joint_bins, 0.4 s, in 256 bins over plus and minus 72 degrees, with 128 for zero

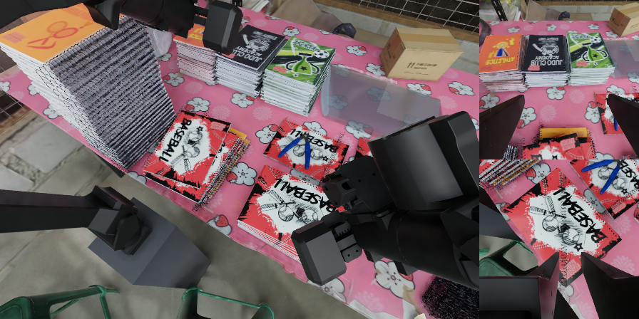R joints 55 83 72 -55 0 0, 191 -33 173, 24 33 -91, 82 -57 0, 22. L joints -1 69 74 -44 0 -1, 354 305 298, 78 -1 -62, 0 -100 1, 86. Camera 34 41 516, 44 28 -85, 52 -85 -1

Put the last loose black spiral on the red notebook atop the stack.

done
